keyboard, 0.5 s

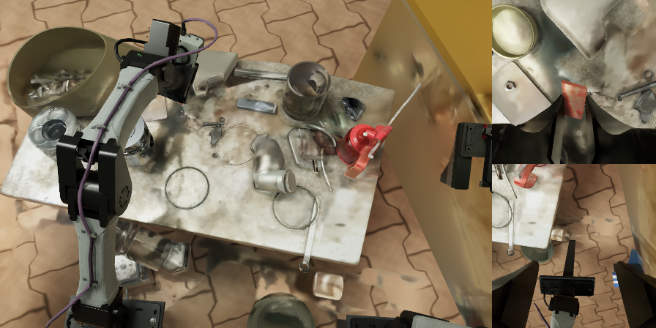R 394 584 203, -1 90 44, 100 3 -4, 87. L -150 817 502, 19 87 45, 91 1 -41, 22. Camera 888, 1 93 36, 100 -2 0

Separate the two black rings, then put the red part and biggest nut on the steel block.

L> a46 f7 w4 k1 e1 x22
